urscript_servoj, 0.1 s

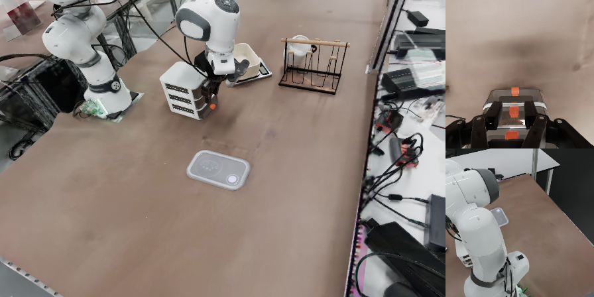R joints 7 13 1 -129 5 124 12, 444 85 80, -31 4 -95, -11 -99 -1, 35. Camera 885 -609 708, -35 56 -75, 91 41 -12
servoj([0.1202, 0.2184, 0.0249, -2.2493, 0.0854, 2.1655, 0.2057])
rq_move(115)

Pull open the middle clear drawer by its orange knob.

servoj([0.1205, 0.2207, 0.0261, -2.2460, 0.0817, 2.1553, 0.2019])
rq_move(255)
